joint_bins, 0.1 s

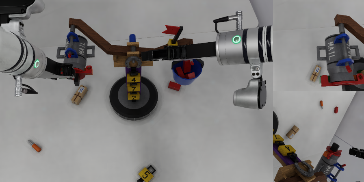R joints 27 77 -87 -94 104 68 -172, 397 -95 360, 33 81 -48, -41 58 70, 27. L joints -81 -61 139 98 96 71 112, 409 104 303, 36 -13 -92, -15 -99 8, 29. Camera 93 -28 799, 46 -5 -89, -11 -99 0

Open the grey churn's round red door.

128 128 128 128 128 128 128 102 119 116 132 109 126 134 131 114
